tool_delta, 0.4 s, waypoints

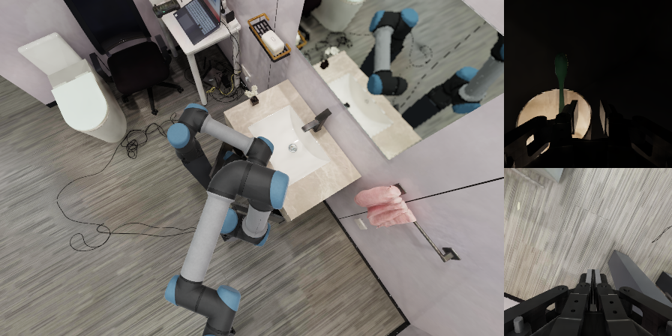R -115 1044 -293, 0 100 0, -81 0 59, 1. L -12 1723 723, 16 53 83, 98 0 -19, 26. Camera 1848, 0 96 30, 100 0 0

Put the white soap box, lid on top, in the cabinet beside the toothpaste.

R500500500500500500499 L517501487500515500500
